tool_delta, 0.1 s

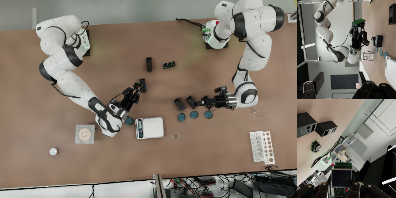R -71 1326 222, 50 11 86, -58 -70 42, 35. L 291 1237 107, -100 0 -9, 0 100 -1, 68. Camera 1525, 0 99 11, 100 0 0

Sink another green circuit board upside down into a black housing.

R470507494506477518465 L500500500500500500499
